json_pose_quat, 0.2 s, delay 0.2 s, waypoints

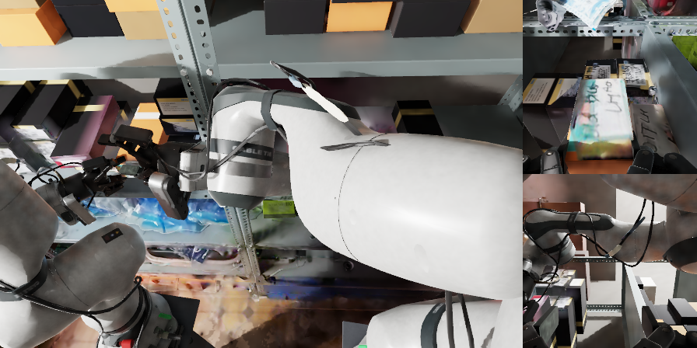R 220 304 344, 2 100 0, 0 0 100, 89. L 367 439 95, 62 -78 0, 0 -1 -100, 59. Camera -114 -64 796, 57 13 -81, 15 -99 -5
{"right": {"position": [0.220, 0.304, 0.344], "rotation": [0.007, 0.009, 0.707, 0.707], "gripper": 0.089}, "left": {"position": [0.367, 0.439, 0.095], "rotation": [0.231, -0.234, 0.666, -0.670], "gripper": 0.059}}

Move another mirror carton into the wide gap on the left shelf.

{"right": {"position": [0.220, 0.305, 0.344], "rotation": [0.006, 0.010, 0.708, 0.706]}, "left": {"position": [0.376, 0.440, 0.083], "rotation": [0.231, -0.234, 0.666, -0.669], "gripper": 0.020}}
